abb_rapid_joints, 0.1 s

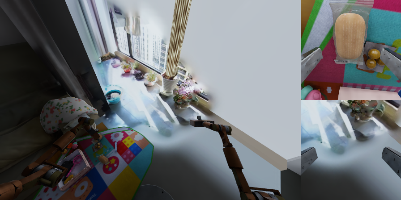R joints 114 -89 -68 -79 11 52 -8, 684 -440 199, 67 -1 -74, -1 -100 1, 84. L joints 50 87 -87 -50 -15 77 23, 601 485 67, -1 0 -100, -58 -82 1, 74. Base. Camera 168 -1 995, 70 -3 -71, -2 -100 2
T_ROB_R: MoveAbsJ [114.4,-88.6,-68.0,-79.5,11.4,51.5,-8.1], vmax, fine, tool0;
T_ROB_R: g_MoveTo 83.6;
T_ROB_L: MoveAbsJ [50.0,86.6,-86.9,-50.4,-14.7,76.7,22.5], vmax, fine, tool0;
T_ROB_L: g_MoveTo 73.8;
Set_base [0.0,0.0,0.0];

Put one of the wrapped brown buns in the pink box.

T_ROB_L: MoveAbsJ [49.0,86.9,-86.7,-49.5,-14.5,76.5,23.5], vmax, fine, tool0;
T_ROB_L: g_MoveTo 74.1;
